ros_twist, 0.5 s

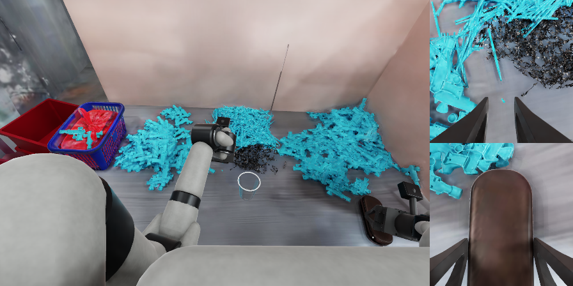R 342 -429 33, 56 -1 -83, -23 -96 -14, 64. L 547 38 78, 48 -14 -86, -21 -98 4, 25. Base. Camera 64 59 642, 69 0 -72, 1 -100 0

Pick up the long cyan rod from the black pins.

right_twist: {linear: {x: -0.006, y: -0.008, z: 0.011}, angular: {x: 0.44, y: -0.11, z: 0.01}}
right_gripper: {position: 0.060}
left_twist: {linear: {x: 0.000, y: 0.000, z: 0.000}, angular: {x: 0.00, y: 0.00, z: 0.00}}
left_gripper: {position: 0.025}
cmd_vel: {linear: {x: 0.000, y: 0.000}, angular: {z: 0.000}}
